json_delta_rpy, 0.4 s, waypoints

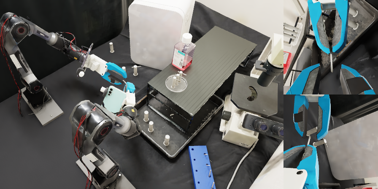R 315 -45 122, 61 74 -27, 53 -14 84, 2. L 323 -2 126, 34 -88 -34, -52 13 -84, 30. Camera -108 -562 904, 44 44 -79, 71 -71 0

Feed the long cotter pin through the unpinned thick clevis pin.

{"right": {"position": {"x": 0.0, "y": 0.0, "z": -0.1}, "grip": 0.00}, "left": {"position": {"x": -3.0, "y": -0.2, "z": -0.8}, "rotation": {"roll": -0.1, "pitch": 0.5, "yaw": 0.0}}}
